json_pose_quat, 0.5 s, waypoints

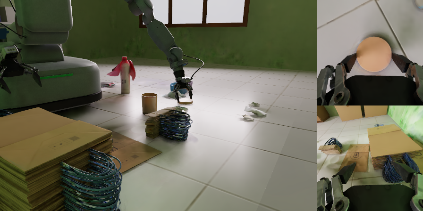R 294 -201 227, 79 14 -59, 15 -99 -3, 101. L 271 663 8, 41 -11 -90, -25 -97 0, 91. Camera 1167 -427 413, -69 66 -29, 69 72 0
{"right": {"position": [0.294, -0.201, 0.227], "rotation": [0.047, -0.891, -0.059, -0.449], "gripper": 0.101}, "left": {"position": [0.271, 0.663, 0.008], "rotation": [0.028, 0.968, -0.123, 0.216], "gripper": 0.091}}

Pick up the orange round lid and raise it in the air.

{"left": {"position": [0.272, 0.662, 0.009], "rotation": [0.028, 0.968, -0.126, 0.215], "gripper": 0.080}}
